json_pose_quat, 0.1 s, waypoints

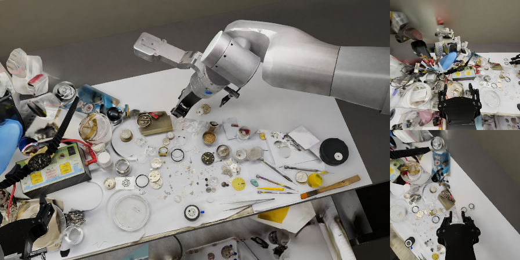R 570 -46 70, 31 26 -92, 61 -79 -2, 31. L 460 311 159, 81 -10 -58, -14 -99 -2, 70. Camera 194 105 847, 36 -18 -92, -45 -90 0
{"right": {"position": [0.570, -0.046, 0.070], "rotation": [0.073, -0.927, -0.314, -0.191], "gripper": 0.031}, "left": {"position": [0.460, 0.311, 0.159], "rotation": [0.020, 0.887, -0.067, 0.456], "gripper": 0.070}}

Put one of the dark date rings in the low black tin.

{"right": {"position": [0.610, -0.095, 0.043], "rotation": [0.066, -0.928, -0.314, -0.191]}}
